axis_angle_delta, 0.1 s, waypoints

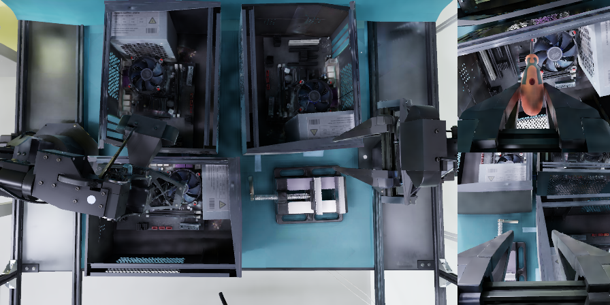R -1 -186 357, 0 71 -70, 100 0 -1, 42. L -50 160 248, 6 1 -100, -25 -97 -2, 22. Camera -19 14 830, 5 -2 -100, -1 -100 2

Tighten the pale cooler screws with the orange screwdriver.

right position: 0.1 0.0 0.0; rotation: -0.77 0.44 0.46 0.7; gripper: 4.2
left position: 0.0 -0.2 0.0; rotation: -0.74 0.60 -0.29 0.2; gripper: 0.0
